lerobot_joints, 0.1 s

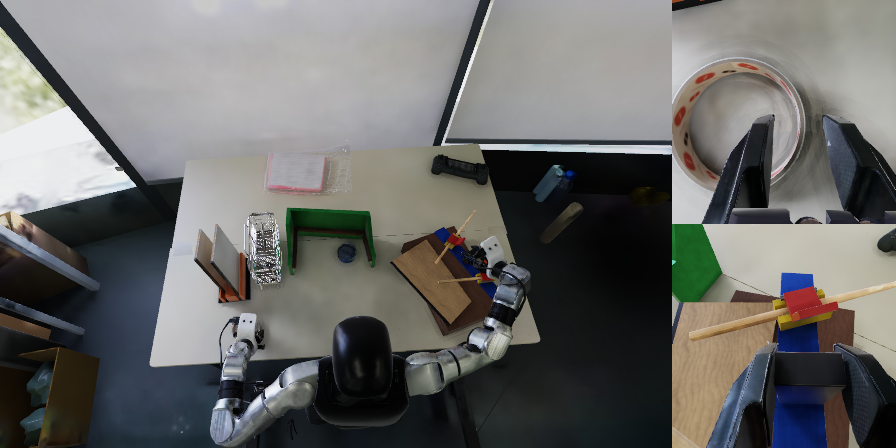R joints -35 -72 -5 38 28 29 72, 345 -343 182, 74 43 -51, 51 -86 1, 32. L joints 43 60 30 -27 -56 41 -13, 175 301 25, 61 -10 -79, -14 -99 1, 30. Camera -99 42 1175, 49 0 -87, -3 -100 -2
{"right_j1.pos": -34.5, "right_j2.pos": -71.7, "right_j3.pos": -5.1, "right_j4.pos": 38.1, "right_j5.pos": 27.5, "right_j6.pos": 29.0, "right_j7.pos": 72.1, "right_grip.pos": 39, "left_j1.pos": 43.1, "left_j2.pos": 60.0, "left_j3.pos": 29.6, "left_j4.pos": -26.8, "left_j5.pos": -56.5, "left_j6.pos": 41.0, "left_j7.pos": -13.1, "left_grip.pos": 37}

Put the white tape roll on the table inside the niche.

{"right_j1.pos": -35.3, "right_j2.pos": -72.1, "right_j3.pos": -5.7, "right_j4.pos": 38.3, "right_j5.pos": 27.7, "right_j6.pos": 27.9, "right_j7.pos": 72.8, "right_grip.pos": 0, "left_j1.pos": 40.8, "left_j2.pos": 59.3, "left_j3.pos": 25.7, "left_j4.pos": -25.2, "left_j5.pos": -54.3, "left_j6.pos": 39.2, "left_j7.pos": -12.6, "left_grip.pos": 37}
